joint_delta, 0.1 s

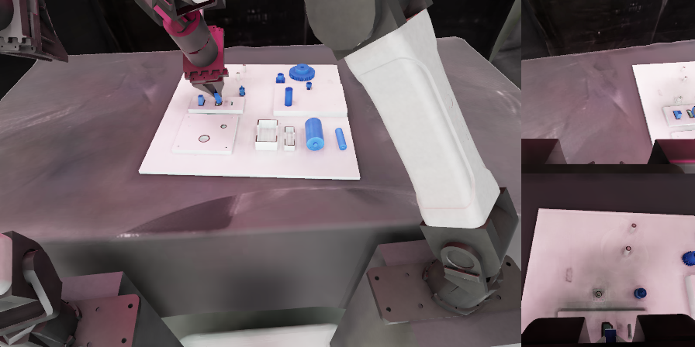R joints 42 132 112 -47 31 42, 421 44 46, 60 -16 -79, -14 -99 9, 9. L joints 14 74 60 -26 23 17, 357 283 175, 78 -21 -59, -25 -97 1, 26. Camera -137 -2 393, 68 -5 -73, -10 -99 -3

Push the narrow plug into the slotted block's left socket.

R503503488518516515491 L500500500500500500501
